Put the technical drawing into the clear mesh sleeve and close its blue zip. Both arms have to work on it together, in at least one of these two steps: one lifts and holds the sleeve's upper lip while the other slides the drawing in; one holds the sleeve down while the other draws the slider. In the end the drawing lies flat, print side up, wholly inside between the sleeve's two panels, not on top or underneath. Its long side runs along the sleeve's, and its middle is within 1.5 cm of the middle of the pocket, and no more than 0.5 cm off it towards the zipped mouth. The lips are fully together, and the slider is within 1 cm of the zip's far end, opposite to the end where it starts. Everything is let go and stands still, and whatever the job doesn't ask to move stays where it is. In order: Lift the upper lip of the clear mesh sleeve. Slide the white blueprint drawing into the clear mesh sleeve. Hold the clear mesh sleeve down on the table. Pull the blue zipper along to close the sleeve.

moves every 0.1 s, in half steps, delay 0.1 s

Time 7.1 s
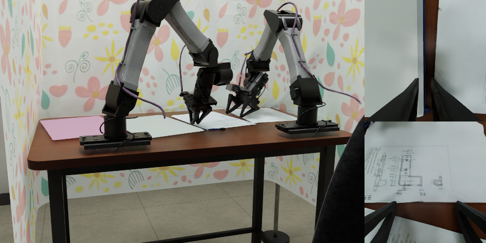C512 R555572633439572467453500588090 L517571586481593531587501550018

R503522494 L493522493
R503516494 L493518493
R503512494 L493514493
R503510494 L491514493
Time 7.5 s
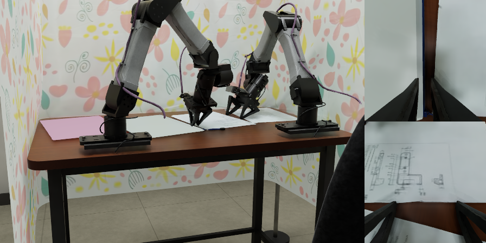C512 R555574633439572467453500588090 L517572587481593532587501550018

R503510494 L491514493
R503510494 L491514493
R503510494 L491514493
R503510494 L491514491
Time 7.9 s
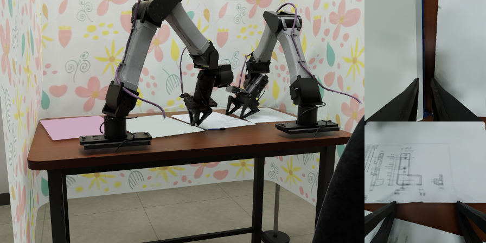C512 R555574633438571467453500588090 L517572587480592533587501549018

R505510497501500494500 L494514489
R507510497501500494500 L493514491
R507510497501498492500 L493514491
R507510497501498492500 L493512491
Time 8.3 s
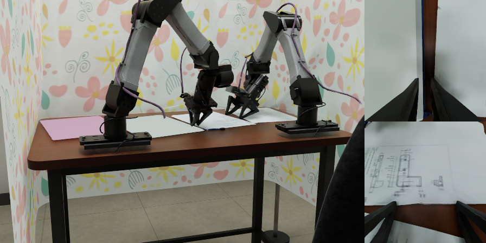C512 R555574633437570467454500589090 L517572587480592533587501549018

R507510497501498492500 L494514489
R507508497501498492500 L491506493
R507508497501498492500 L491498495
R507508497501498494500 L491498495494500499494
R507508497501498494500 L493498495496500499494
R507508497501498494500 L494498497
R507510497501498492500 L496498497
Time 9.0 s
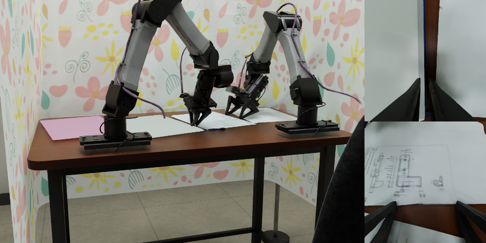C512 R555574633437570467454500589090 L516572586479592533587502549013

R507510497501498492500
R507508497501498492500
R507508497501498494500 L496500497497500495495
R507508497501498494500 L496500497496500497495
R507508497501498494500
R507510497501498492500
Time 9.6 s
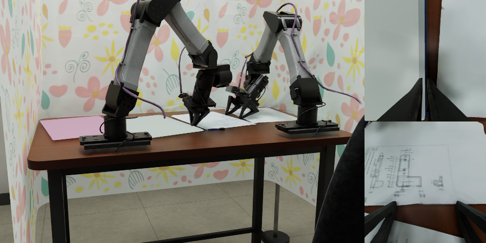C512 R555574633437570467454500589090 L516572586480593532587501550006

R507510497501498492500
R507508497501498492500
R507508497501498494500
R507508497501498494500
